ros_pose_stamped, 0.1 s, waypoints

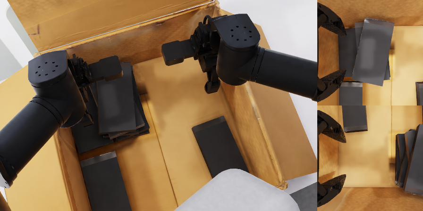R 487 -231 89, 1 6 -100, 99 -12 0, 92. L 529 99 100, -1 -7 -100, -99 12 0, 92. Camera 148 47 1132, 28 -12 -95, -40 -92 0
right_pose: {position: {x: 0.4869, y: -0.2310, z: 0.0894}, orientation: {x: -0.749, y: -0.662, z: -0.026, w: 0.021}}
right_gripper: {position: 0.0916}
left_pose: {position: {x: 0.5292, y: 0.0990, z: 0.1002}, orientation: {x: 0.665, y: -0.746, z: 0.023, w: 0.025}}
left_gripper: {position: 0.0915}

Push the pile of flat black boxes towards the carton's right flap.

right_pose: {position: {x: 0.4867, y: -0.2314, z: 0.0887}, orientation: {x: -0.749, y: -0.662, z: -0.025, w: 0.021}}
right_gripper: {position: 0.0924}
left_pose: {position: {x: 0.5299, y: 0.1000, z: 0.0647}, orientation: {x: 0.665, y: -0.746, z: 0.023, w: 0.025}}
left_gripper: {position: 0.0914}
